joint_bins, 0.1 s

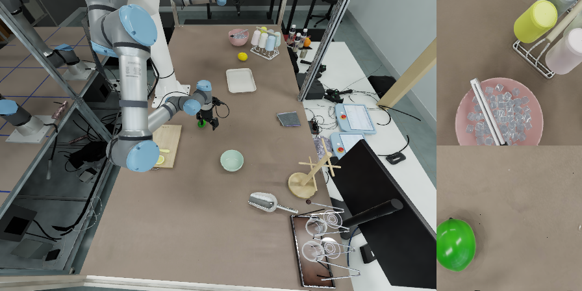R joints 30 -92 121 -82 109 5, 319 -375 80, 1 -7 -100, 88 -48 4, 88. L joints -90 -87 -103 -97 -135 -14, 512 773 279, 18 1 -98, 3 -100 0, 88. Camera 448 -1142 1009, -5 56 -83, 100 5 -3

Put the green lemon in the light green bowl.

125 129 129 128 126 128 255 128 128 128 128 128 128 255
